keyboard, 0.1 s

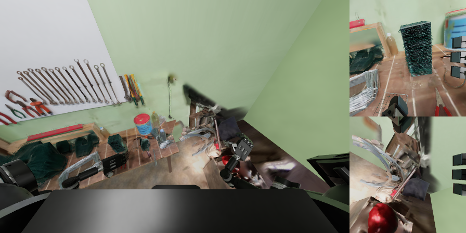R 483 755 484, -19 77 61, -98 -9 -19, 114, tips -112 -40 144, -161 -173 131, -137 -196 131, -110 -214 122. L -547 863 371, -75 43 50, 47 -17 86, 114, tips -112 41 144, -161 174 130, -136 196 129, -109 215 122. Base. Camera 991, -1 68 73, 100 1 0

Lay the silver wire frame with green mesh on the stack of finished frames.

L> a39 f15 s40 k1 q8 B 0 0 0.1
